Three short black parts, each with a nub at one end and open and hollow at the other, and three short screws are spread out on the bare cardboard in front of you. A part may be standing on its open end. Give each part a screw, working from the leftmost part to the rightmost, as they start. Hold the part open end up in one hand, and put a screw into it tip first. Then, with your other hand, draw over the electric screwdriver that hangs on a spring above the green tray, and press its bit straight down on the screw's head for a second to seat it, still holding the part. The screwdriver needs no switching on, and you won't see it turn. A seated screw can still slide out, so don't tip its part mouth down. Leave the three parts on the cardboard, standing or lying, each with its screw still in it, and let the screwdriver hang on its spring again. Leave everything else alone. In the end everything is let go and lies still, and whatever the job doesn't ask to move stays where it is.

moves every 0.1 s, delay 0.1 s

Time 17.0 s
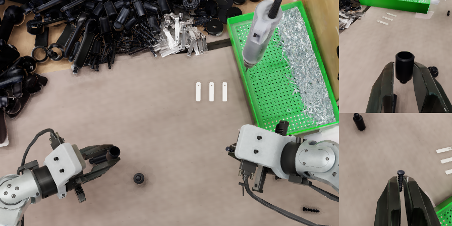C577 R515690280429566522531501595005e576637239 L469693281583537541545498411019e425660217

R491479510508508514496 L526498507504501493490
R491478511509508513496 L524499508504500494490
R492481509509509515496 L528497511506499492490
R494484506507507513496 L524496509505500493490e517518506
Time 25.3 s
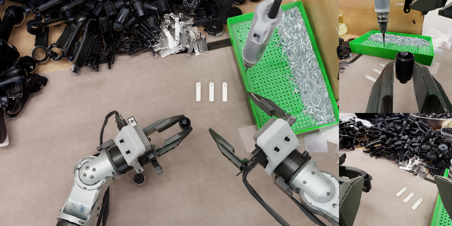C577 R516678295433520572573502568078e577650231 L498690292588501547547498412019e445678227

R535491527496509496500
R532492531496509496500e501493503
R531493535496510496500e498497507
R525494531497509497500
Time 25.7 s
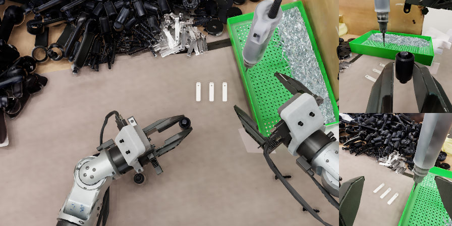C577 R526676303441527576579501561078e578646232 L498690292588501547547498412019e445678227

R513498529498506498500
R501501527499504499500
R496503526
R501504517
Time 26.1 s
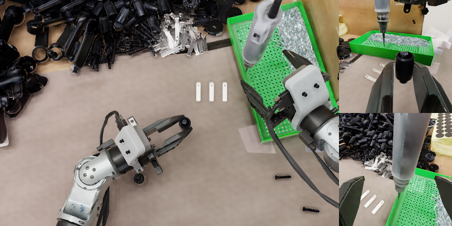C577 R528676312446529579582502557078e575647237 L498690292588501547547498412019e445678227

R501503514
R500501513
R497500513
R499500511
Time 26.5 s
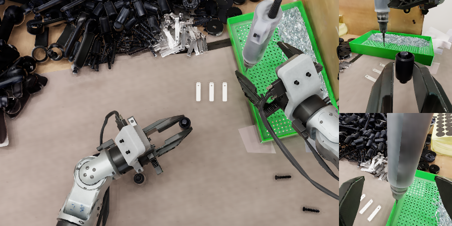C577 R526678316446531579583502556078e572649240 L498690292588501547547498412019e445678227

R499499510
R499498510
R499498510
R499498510
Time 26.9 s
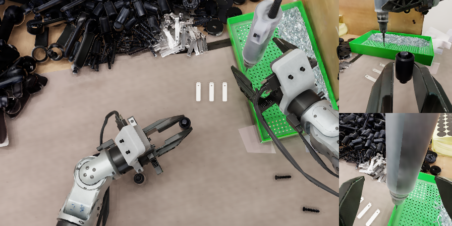C577 R525679318447531579583502556078e570650242 L498690292588501547547498412019e445678227

R500497509
R501496507
R503496505
R502495504
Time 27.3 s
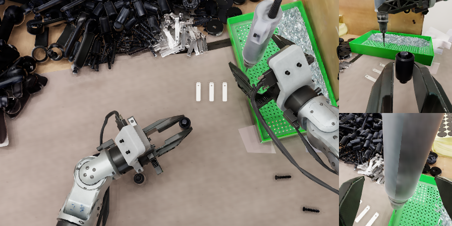C577 R524680320447531579583502555078e569651243 L498690292588501547547498412019e445678227

R502495504
R502495504
R502496503
R501497502
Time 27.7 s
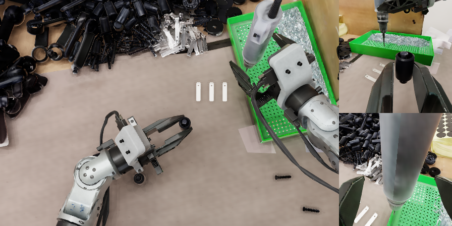C577 R525679320447531579583501555078e569651244 L498690292588501547547498412019e445678227

R501497501
R500498501
hold
hold
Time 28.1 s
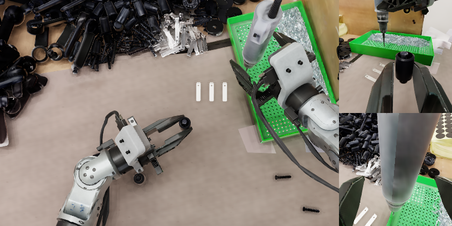C577 R525679321447531579583501555078e569651244 L498690292588501547547498412019e445678227

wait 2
R499500500500500500460
R498500500500500500460
R498500500500500500460
R498500499500500500460
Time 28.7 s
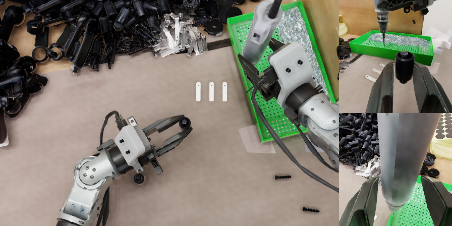C577 R525679321447531579584501555042e569651244 L498690292588501547547498412019e445678227

R498500499500500500463
R499500500500500500463
R497483498500500500463
R495466495
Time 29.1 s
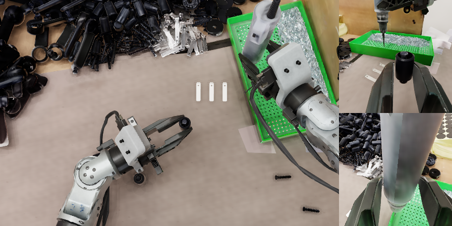C577 R524679321448532579584500555038e569650244 L498690292588501547547498412019e445678227

R491451493
R486438494503499504490
R479442487504496504490
R473451479503494504490
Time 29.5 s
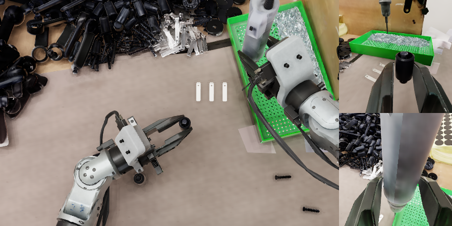C577 R522667318448535578583500555038e572643244 L498690292588501547547498412019e445678227

R467467473502491504490
R465477471502490503490
R470485475503491503490e499505501
R471487476503491502490e498507501
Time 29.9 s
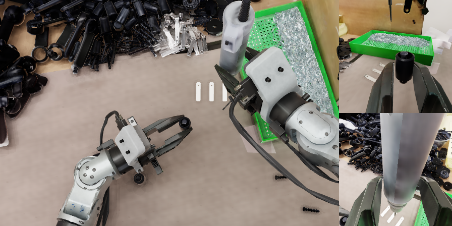C577 R512659308440535572577501564038e573640244 L498690292588501547547498412019e445678227

R471487476503491503490
R473488477504491502490
R476491479503492502490
R479492483502493503490
